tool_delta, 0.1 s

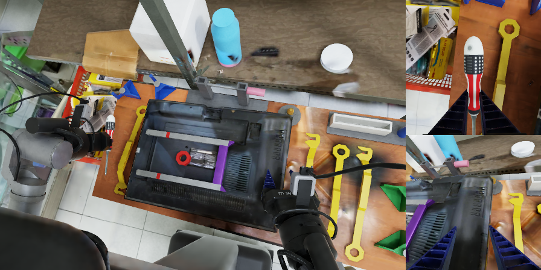R 54 708 82, -15 57 80, 97 25 1, 56. L -469 786 208, 3 94 33, 100 -2 -3, 19. Camera 854, -19 95 25, 98 20 0

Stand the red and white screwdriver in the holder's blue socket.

R517489512509496507499 L515524480492504509481
